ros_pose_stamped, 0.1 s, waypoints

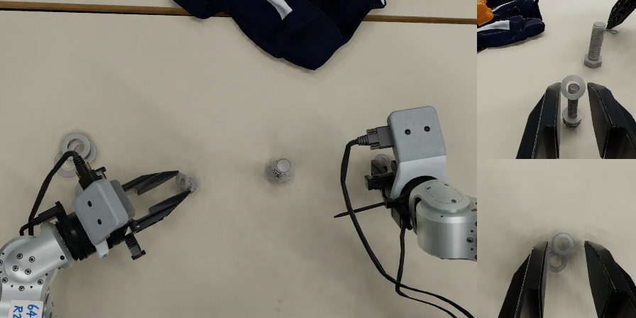R 318 -174 21, 48 7 -88, 13 -99 -1, 26. L 294 83 65, 45 -85 -27, -88 -47 1, 18. Camera 241 10 683, 13 0 -99, -3 -100 0
right_pose: {position: {x: 0.3181, y: -0.1740, z: 0.0209}, orientation: {x: -0.967, y: -0.063, z: -0.247, w: 0.020}}
right_gripper: {position: 0.0259}
left_pose: {position: {x: 0.2941, y: 0.0826, z: 0.0648}, orientation: {x: 0.686, y: -0.407, z: 0.515, w: 0.314}}
left_gripper: {position: 0.0183}

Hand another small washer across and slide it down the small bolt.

right_pose: {position: {x: 0.3176, y: -0.1723, z: 0.0209}, orientation: {x: -0.967, y: -0.069, z: -0.245, w: 0.019}}
right_gripper: {position: 0.0255}
left_pose: {position: {x: 0.2945, y: 0.0800, z: 0.0649}, orientation: {x: 0.684, y: -0.407, z: 0.517, w: 0.316}}
left_gripper: {position: 0.0000}
